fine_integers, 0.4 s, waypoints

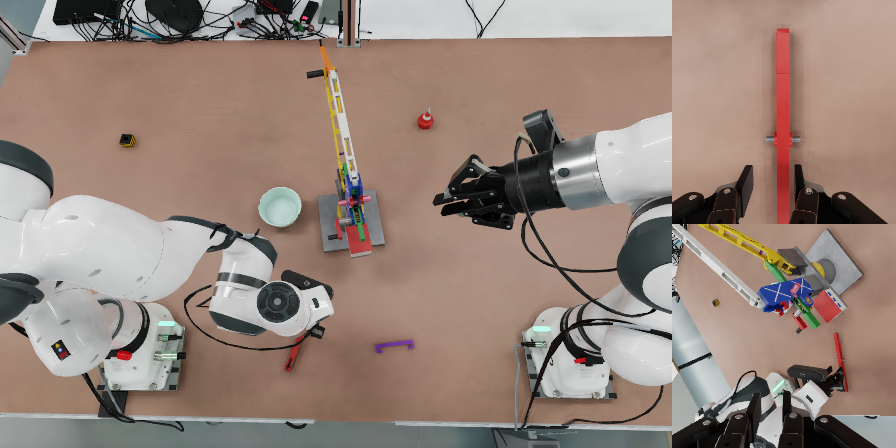R 151 -147 472, 11 69 -72, -46 -60 -65, 23. L 14 127 41, 3 0 -100, -36 -93 -1, 38. Camera -124 9 1060, 38 3 -93, 2 -100 -3
15093,-14723,47166,-22917,6232,989,2258,1404,12750,4114,-30847,5723,-434,3772

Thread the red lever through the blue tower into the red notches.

15078,-14786,47056,-22913,6246,998,2293,777,12187,1880,-30872,5710,-12,3824
